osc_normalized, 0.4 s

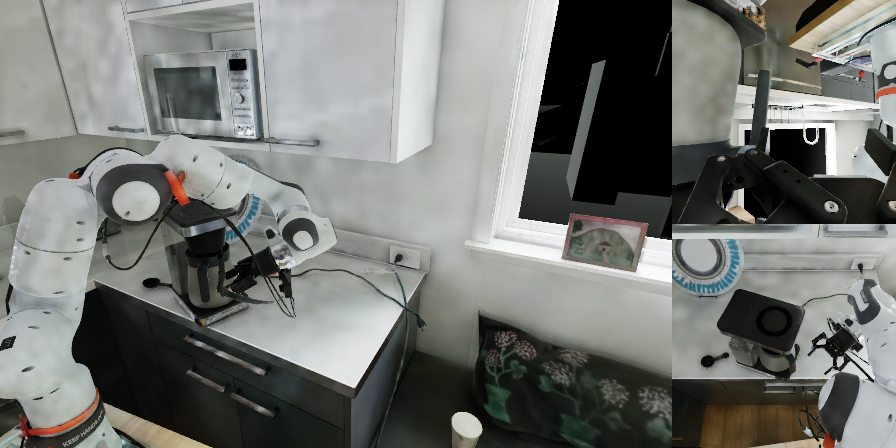R 383 -98 175, -48 78 -41, -86 -52 2, 87. Camera -283 -719 693, 86 36 -37, 38 -93 -1

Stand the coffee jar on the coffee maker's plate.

[0.001, 0.002, -0.003, 0.003, 0.007, 0.005, -1.00]
